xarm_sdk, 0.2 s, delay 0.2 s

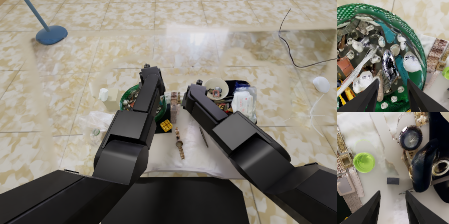R 591 -93 45, 16 -5 -99, -30 -95 0, 38. L 634 94 97, 19 4 -98, 25 -97 1, 43. Base. Camera 217 23 666, 50 0 -87, -1 -100 0
right.set_servo_cartesian([591.2, -93.0, 44.6, 180.0, -9.8, -17.4])
right.set_gripper_position(322)
left.set_servo_cartesian([634.0, 94.1, 97.0, 179.6, -11.3, 14.5])
left.set_gripper_position(365)
base.move(0.0, 0.0, 0.0)

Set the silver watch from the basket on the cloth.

right.set_servo_cartesian([589.1, -95.3, 34.4, 179.4, -9.4, -17.6])
right.set_gripper_position(324)
left.set_servo_cartesian([638.2, 96.5, 100.8, 180.1, -11.9, 14.3])
left.set_gripper_position(367)
